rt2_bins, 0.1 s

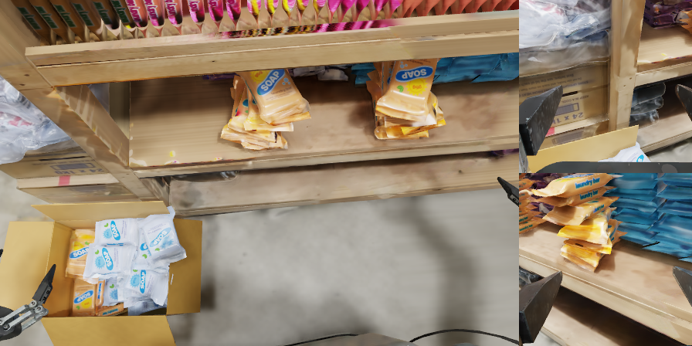R 313 -418 117, 88 40 -25, 42 -91 2, 93. L 311 422 107, 87 -42 -25, -43 -90 2, 93. Camera 174 64 772, 30 -6 -95, -19 -98 0

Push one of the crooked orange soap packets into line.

0 131 139 127 130 128 131 55 134 116 128 127 128 124 54
